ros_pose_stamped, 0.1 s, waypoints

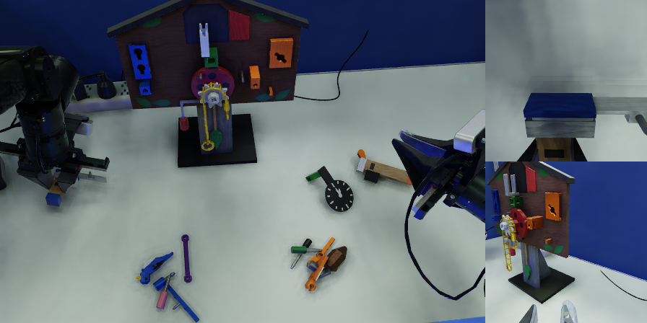R 368 -239 187, 77 63 9, 63 -77 0, 16. L 451 288 49, 4 16 -99, -18 -97 -17, 20. Camera -43 22 618, 68 -6 -73, -9 -100 0
right_pose: {position: {x: 0.3683, y: -0.2395, z: 0.1874}, orientation: {x: -0.635, y: -0.229, z: -0.695, w: 0.247}}
right_gripper: {position: 0.0156}
left_pose: {position: {x: 0.4506, y: 0.2883, z: 0.0489}, orientation: {x: -0.992, y: 0.090, z: -0.013, w: 0.084}}
left_gripper: {position: 0.0196}

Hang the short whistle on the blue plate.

right_pose: {position: {x: 0.3685, y: -0.2397, z: 0.1869}, orientation: {x: -0.637, y: -0.228, z: -0.694, w: 0.245}}
right_gripper: {position: 0.0146}
left_pose: {position: {x: 0.4490, y: 0.2477, z: 0.0980}, orientation: {x: -0.975, y: 0.110, z: -0.155, w: 0.113}}
left_gripper: {position: 0.0000}
